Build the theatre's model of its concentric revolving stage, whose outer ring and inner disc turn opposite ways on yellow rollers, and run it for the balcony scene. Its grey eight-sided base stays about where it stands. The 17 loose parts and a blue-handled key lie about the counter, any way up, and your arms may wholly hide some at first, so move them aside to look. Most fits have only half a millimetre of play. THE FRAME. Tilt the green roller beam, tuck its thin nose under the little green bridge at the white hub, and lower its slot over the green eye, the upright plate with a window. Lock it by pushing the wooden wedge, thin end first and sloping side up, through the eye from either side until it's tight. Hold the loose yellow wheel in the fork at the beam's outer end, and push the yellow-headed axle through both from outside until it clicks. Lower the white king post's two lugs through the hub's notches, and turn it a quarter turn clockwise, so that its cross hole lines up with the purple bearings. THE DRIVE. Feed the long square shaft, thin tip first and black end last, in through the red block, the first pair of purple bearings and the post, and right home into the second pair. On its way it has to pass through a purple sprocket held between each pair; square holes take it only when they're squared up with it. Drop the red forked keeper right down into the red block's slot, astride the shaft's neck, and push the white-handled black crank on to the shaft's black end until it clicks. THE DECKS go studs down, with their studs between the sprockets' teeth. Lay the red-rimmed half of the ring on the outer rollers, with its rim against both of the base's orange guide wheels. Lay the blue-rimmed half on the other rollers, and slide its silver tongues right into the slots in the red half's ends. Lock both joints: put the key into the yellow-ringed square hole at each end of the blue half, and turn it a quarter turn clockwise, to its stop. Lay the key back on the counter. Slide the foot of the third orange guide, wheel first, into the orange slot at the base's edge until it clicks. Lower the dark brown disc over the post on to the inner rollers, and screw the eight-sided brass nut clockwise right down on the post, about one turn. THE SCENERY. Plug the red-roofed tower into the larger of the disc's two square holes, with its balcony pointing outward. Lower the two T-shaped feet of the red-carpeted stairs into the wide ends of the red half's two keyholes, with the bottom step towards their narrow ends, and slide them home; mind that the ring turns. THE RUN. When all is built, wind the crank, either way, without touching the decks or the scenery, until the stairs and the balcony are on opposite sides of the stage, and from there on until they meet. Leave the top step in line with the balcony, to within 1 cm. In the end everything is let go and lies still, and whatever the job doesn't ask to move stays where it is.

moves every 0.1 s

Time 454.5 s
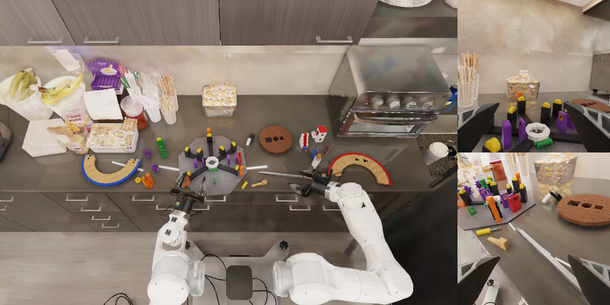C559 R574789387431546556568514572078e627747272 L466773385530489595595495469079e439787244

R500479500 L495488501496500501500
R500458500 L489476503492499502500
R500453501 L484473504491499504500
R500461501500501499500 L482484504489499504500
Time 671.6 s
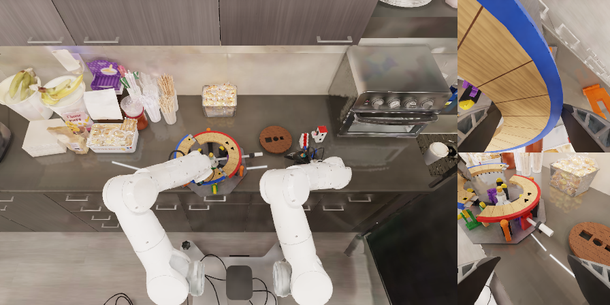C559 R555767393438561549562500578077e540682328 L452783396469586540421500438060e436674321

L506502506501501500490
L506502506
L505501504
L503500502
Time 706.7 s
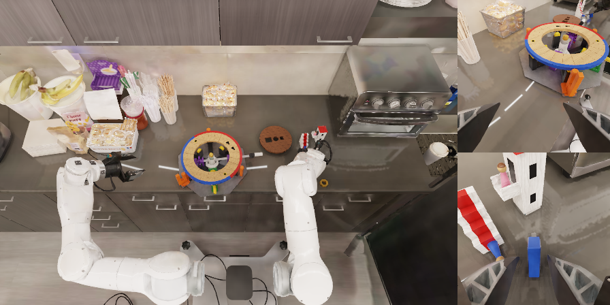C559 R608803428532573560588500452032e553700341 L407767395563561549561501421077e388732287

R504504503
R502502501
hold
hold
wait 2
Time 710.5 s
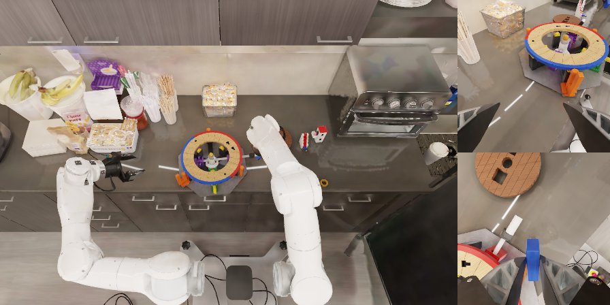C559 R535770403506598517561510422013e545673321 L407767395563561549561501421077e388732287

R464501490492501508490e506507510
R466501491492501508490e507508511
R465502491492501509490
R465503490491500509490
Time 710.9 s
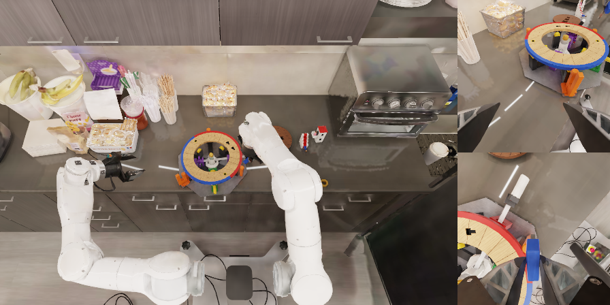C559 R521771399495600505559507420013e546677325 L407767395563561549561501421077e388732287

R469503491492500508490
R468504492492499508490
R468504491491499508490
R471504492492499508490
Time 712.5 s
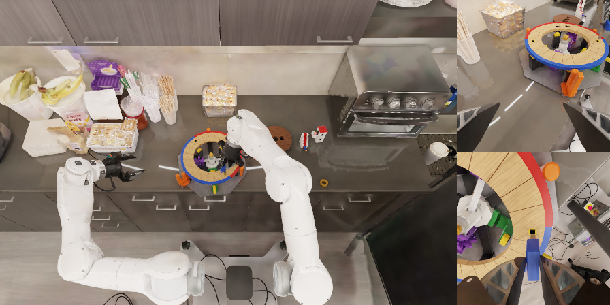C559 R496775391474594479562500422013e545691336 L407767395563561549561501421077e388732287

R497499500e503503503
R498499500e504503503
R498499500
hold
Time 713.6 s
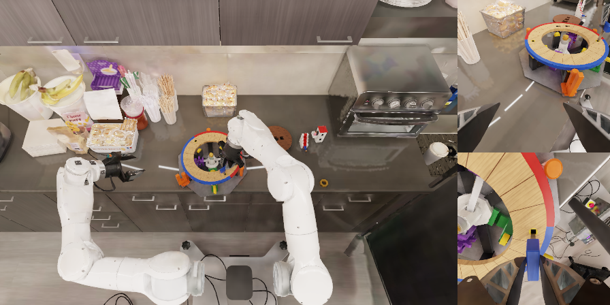C559 R496777391472593478562500421013e547693337 L407767395563561549561501421077e388732287

R501504501
R501503501
R501502500
R501502500
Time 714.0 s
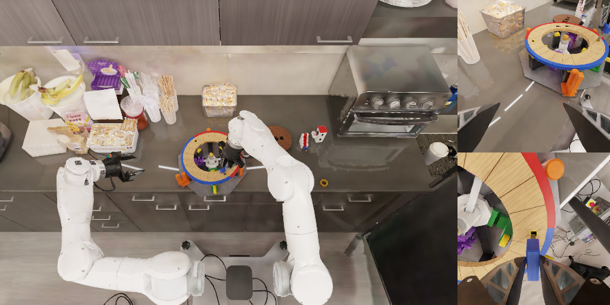C559 R496778391471593478562500421013e547694337 L407767395563561549561501421077e388732287

R501503500
R501505500
R501507500
R500500500
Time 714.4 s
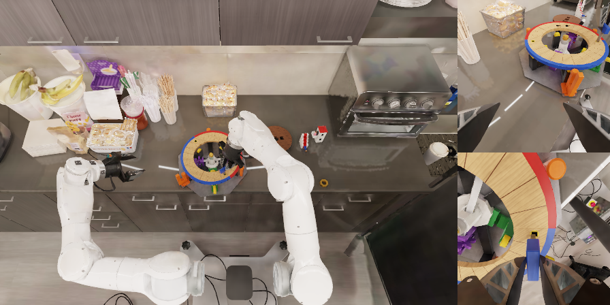C559 R496778391471593478562501421013e547694337 L407767395563561549561501421077e388732287

hold
hold
hold
R500498500
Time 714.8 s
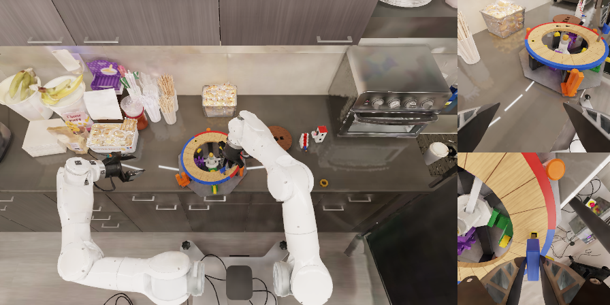C559 R496778391471593478562500421013e547694337 L407767395563561549561501421077e388732287

R500495500
R499495500
R499497500
R499498500
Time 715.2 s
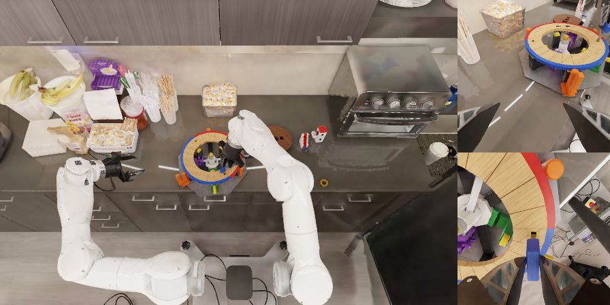C559 R496777391471593477562500421013e547694337 L407767395563561549561501421077e388732287

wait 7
R501501500
R501503499501501500490
R501504499
R503503500
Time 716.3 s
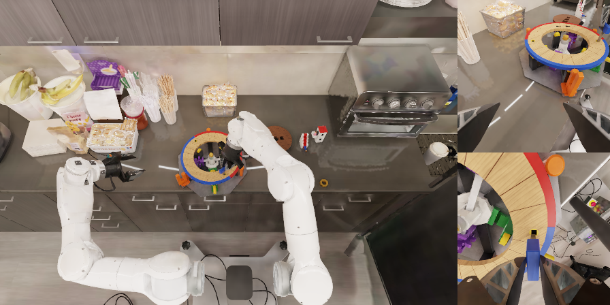C559 R495777391471593478561501421013e547693337 L407767395563561549561501421077e388732287

R503503501
R502504501
R502505501
R503507501
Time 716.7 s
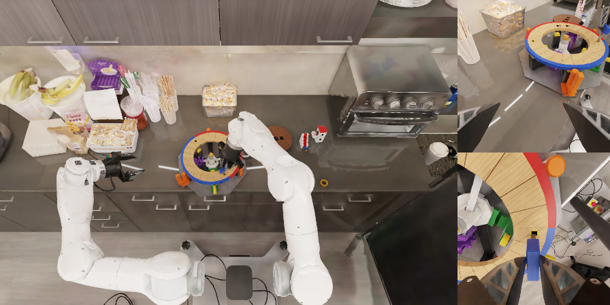C559 R495778391470593479561501421013e547693337 L407767395563561549561501421077e388732287

R503506501
R500500500
hold
hold
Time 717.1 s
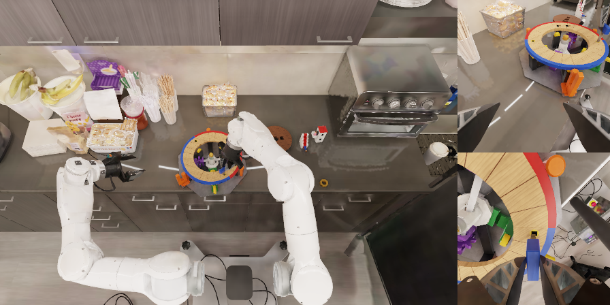C559 R495778391471593479561501421013e547693337 L407767395563561549561501421077e388732287

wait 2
R501498500
R501495500
R500496500
R499498501
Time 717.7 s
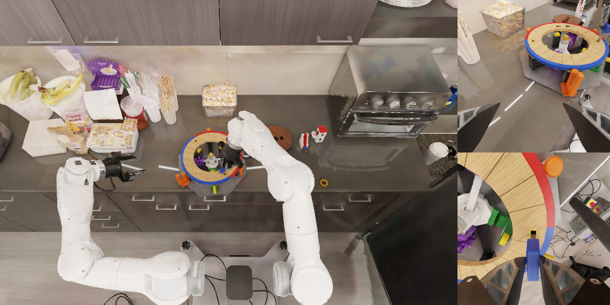C559 R496777391471593479561501421013e547693337 L407767395563561549561501421077e388732287

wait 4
R501501501
R503502501
R503503501
R502503501
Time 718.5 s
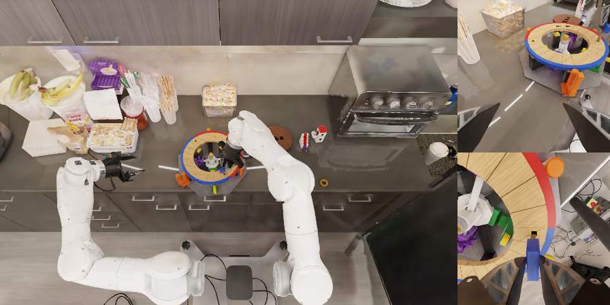C559 R496777391471593479561501421013e547693337 L407767395563561549561501421077e388732287

R502504500
R502504501
R502505500
R501506501
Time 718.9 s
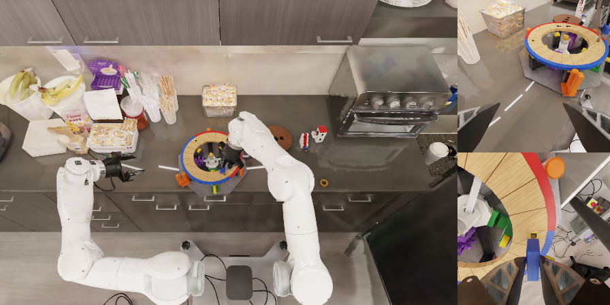C559 R496778391471593479561501421013e547693337 L407767395563561549561501421077e388732287

R501505501
R501503501
hold
hold
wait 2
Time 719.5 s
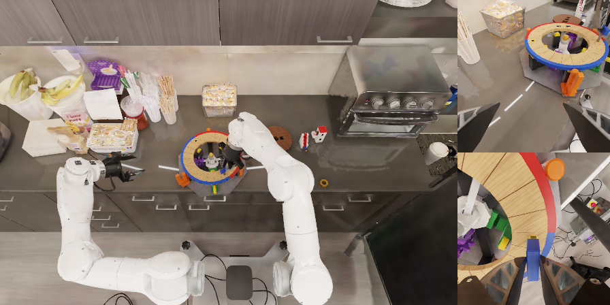C559 R496779391471593478561501421013e548693337 L407767395563561549561501421077e388732287

R500501500500508500490
R500500500500515500490
R501498501500518500490
R501498501500518500490
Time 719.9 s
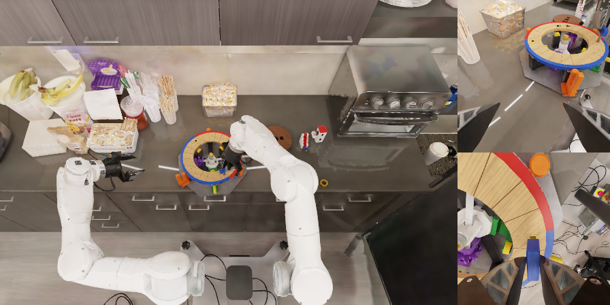C559 R496780391467593485543500410013e549689335 L407767395563561549561501421077e388732287

R501498501500518500490
R501498501500518500490
R501498501500518500490
R501498500500518500490
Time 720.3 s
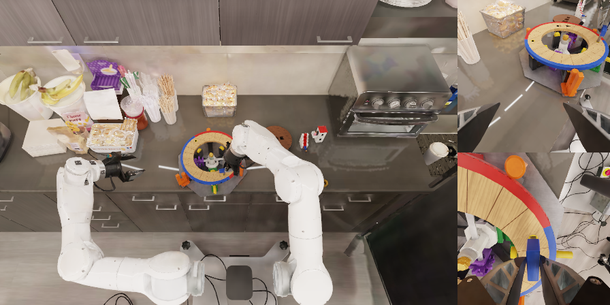C559 R496780391465593494517500401013e551684332 L407767395563561549561501421077e388732287

R501498500500518500490
R500498500500518500490
R499499499500517500490
R499499499500517500490
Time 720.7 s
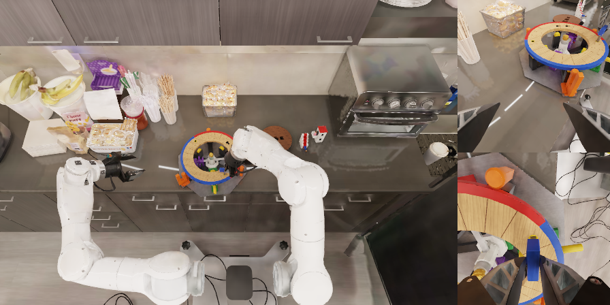C559 R496780391465594503490500401013e552680329 L407767395563561549561501421077e388732287

R499498499500518501490
R499498499500517501490
R499498500500517500490e496491491
R499498500500518500490e494491491
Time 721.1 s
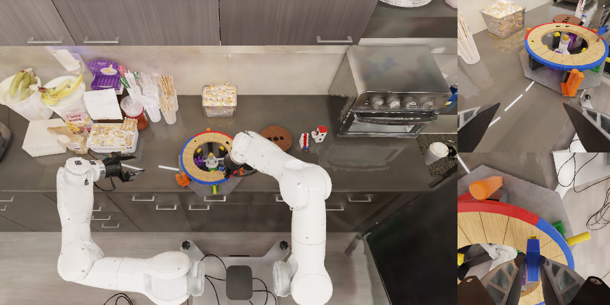C559 R496780392466593512463499407013e553676326 L407767395563561549561501421077e388732287

R500499500500517500490
R500499499500517500490
R498499499500517500490
R498499498500517500490
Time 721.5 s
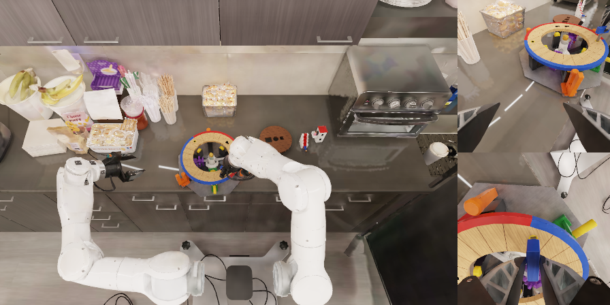C559 R497780392471593521439499420013e551674323 L407767395563561549561501421077e388732287

R498499499500517500490
R498499499500517500490
R498499499500517500490
R498499499500517500490
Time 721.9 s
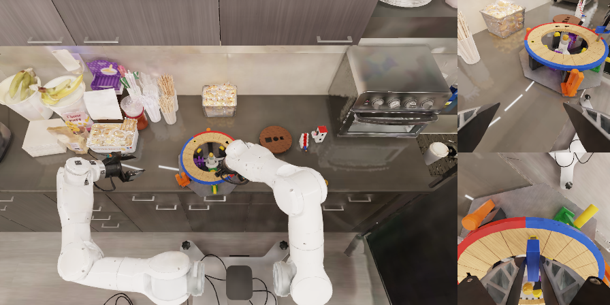C559 R497780392478594528420499440013e547672320 L407767395563561549561501421077e388732287

R498499499500514500490
R498499499500510500490
R499499500500508499490
R500499501501508499490e502501501
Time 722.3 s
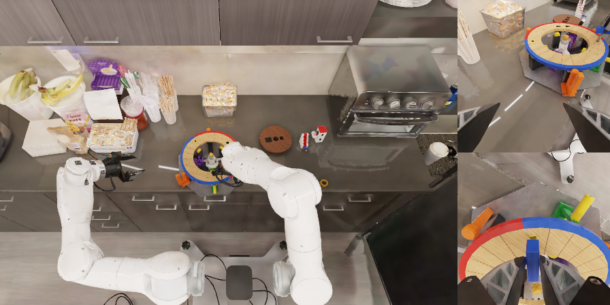C559 R496780392483594531412500453013e544671318 L407767395563561549561501421077e388732287

R500499500501504500490e506501503
hold
hold
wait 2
R499499501500493500514
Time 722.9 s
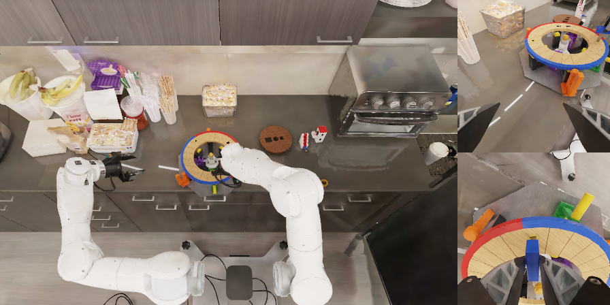C559 R496780391483594531412500453014e545672319 L407767395563561549561501421077e388732287

R499499501500486500514
R500499500500492501511
hold
R500501498
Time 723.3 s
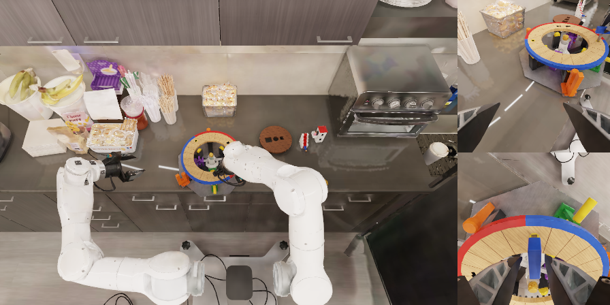C559 R496779392480593530417500445025e548672320 L407767395563561549561501421077e388732287

hold
hold
hold
R502486495499500500527 L505481500500500501487
R505471492499500500527 L511462499499501501487
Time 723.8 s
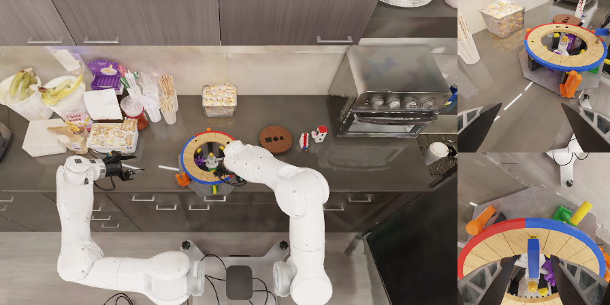C559 R497776390480594528417499445044e549670319 L408763394562562548561500421069e388731287

R506470498502496499514 L523466499500501502492
R507480501503493498500 L533484499
R506489501502495498500 L527495497499502501500
R506493503502494498500 L526498497498502502500
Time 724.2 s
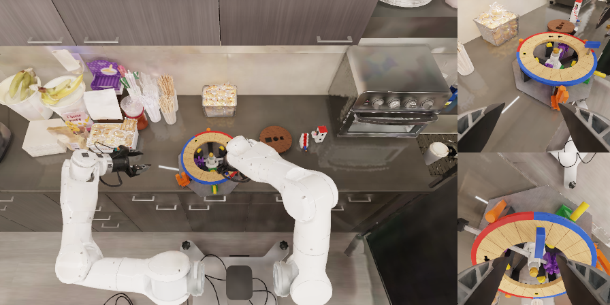C559 R500768391480593530421503438052e552667315 L418756394561564547561500421065e387730287

R507497505502491497500 L533498498
R508498506503491497500 L538496497499502502500
R508499508503490496500 L535499496499501503500
R510500508503489496500 L537498497500501502500
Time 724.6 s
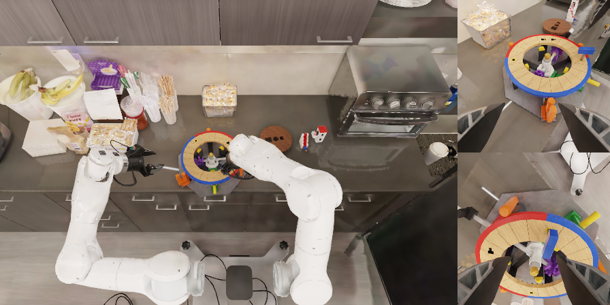C559 R503768393481593531432510427052e555668316 L433755393559567545560501420065e387730287

R510500509503490496500 L534499496
R510500509503490496500 L534499497499502501500
R509500509503489496500 L536498497499502502500
R510500509503490496500 L535498497
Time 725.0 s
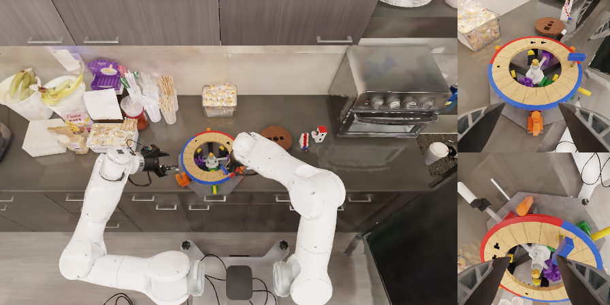C559 R507767396482593532446518418052e557668317 L447755392558569543559500420065e388733291

R510500509503491496500 L535498497500501502500
R510500509503490496500 L536499497499501502500
R509500509503490496500 L536499497
R510501509503490496500 L535500497499501501500
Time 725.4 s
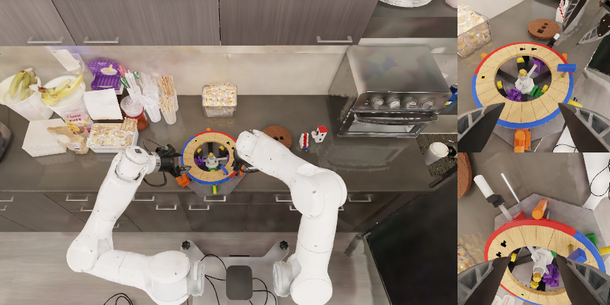C559 R511767400483593533460524412052e558669318 L461755390557570542559500419065e390735296

R511501510503489495500 L536501496498501502500e501473511
R511500509503491496500 L530501496499501503500
R510500509503491496500 L530501496499501502500
R510501509503490495500 L534502496498501502500
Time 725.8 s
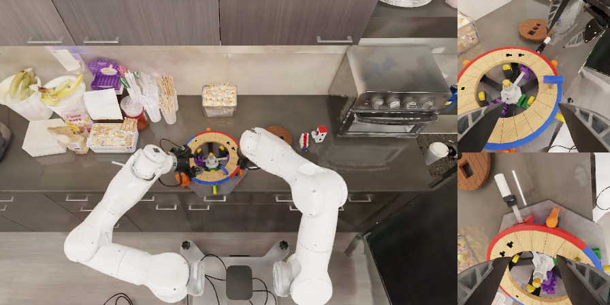C559 R515767403483592535476531408052e559669318 L475756389556573540558500419065e391726302

R511500510503490495500 L535502496499501503500
R512500510503488495500 L534506497499501503500
R514501512504487494500 L533512497498502502500
R511501509503491495500 L523511497
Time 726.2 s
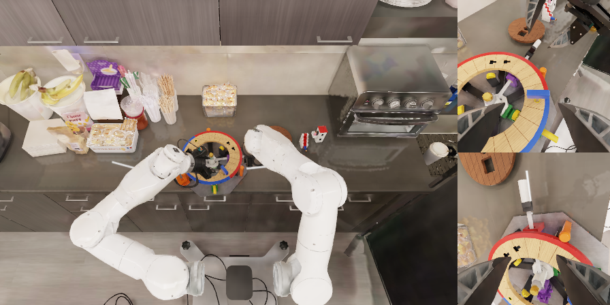C559 R519767407484592537495536407052e559670319 L488758388554575538557500418065e395722310

R510501508502492496500 L512520498
R511500510503490495500 L507531499e501498502
R512500510503491495500 L506534497499500502500e501497502
R514501512503488494500 L502516498
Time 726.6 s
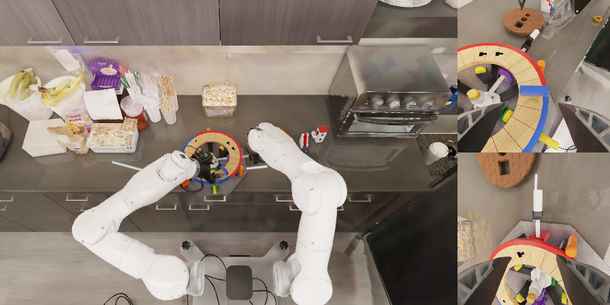C559 R524767411485591538512540409052e559671320 L491769388553576537557500418065e396722311

R516502514503485493500 L502503499
R518502515504485492500
R518501515504485492500
R518502515504485492500 Le501490500
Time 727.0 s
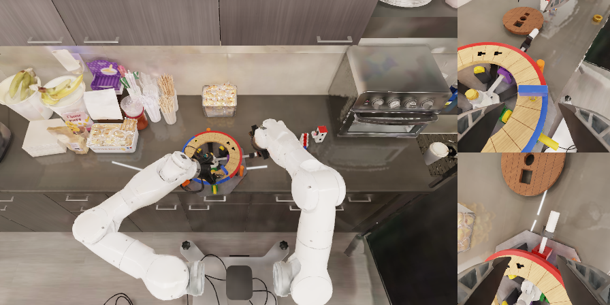C559 R530768416486591539537542417052e560673322 L491769388553576537557500418065e396722311

R518502516504485492500 Le501488499
R518503515504485492500
R518503515504486492500
R517504515504486492500
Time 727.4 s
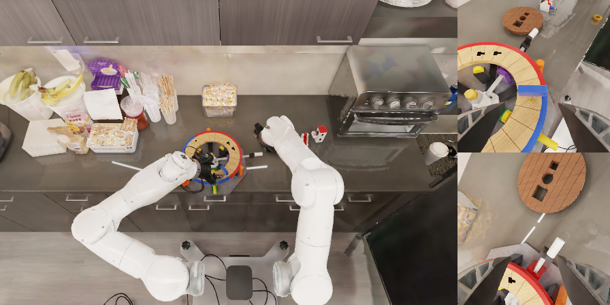C559 R537769422487590542559540430052e560675325 L491769388553576537557500418065e396719311

R517504515504485492500
R517506514503485491500 Le501488499
R517507514503485491500 Le501488499
R515508514504485491500
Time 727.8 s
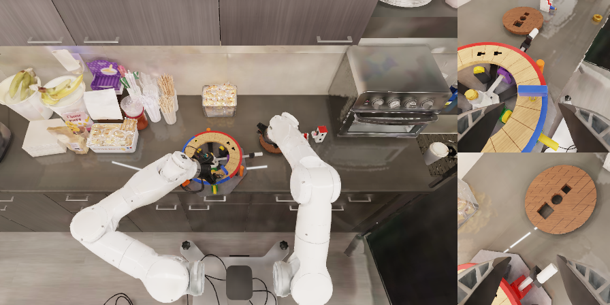C559 R544771428489589544578535448052e560679328 L491769388553576537557500418065e396717311

R515509514504485491500
R515511512503485492500
R515512512503485492500
R515513512503486491500 Le501489499
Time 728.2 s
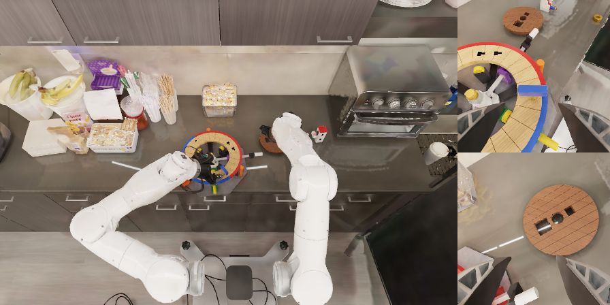C559 R550776433490588546592526470052e560683332 L491769388553576537557500418065e396717311

R514514512503487491500 Le501489499
R514517512503485491500
R515520512503484491500
R515521511502486491500e485519512
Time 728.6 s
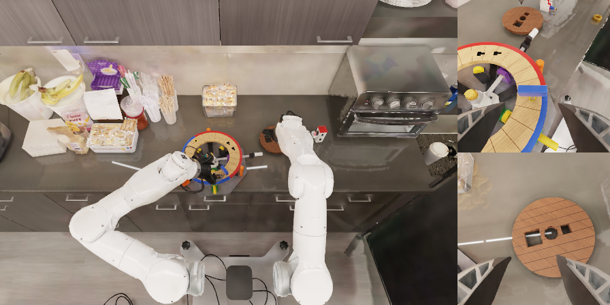C559 R556783438491587548599515492052e560689336 L491769388553576537557500418065e397714311

R513519509502489493500e480519510
R510516507502491492500 Le502490499
R507509504501495495500 Le502490499
R503507504500496497500
